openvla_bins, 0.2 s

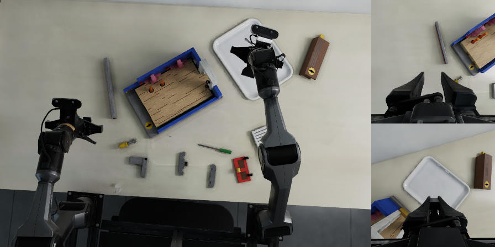R 223 -220 1227, 8 -24 97, 95 30 0, 18. L -321 -10 1170, 4 -26 96, 100 8 -2, 41. Camera 1315, 0 -14 -99

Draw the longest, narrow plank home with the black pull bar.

133 130 155 119 129 131 0 128 128 128 128 128 128 105
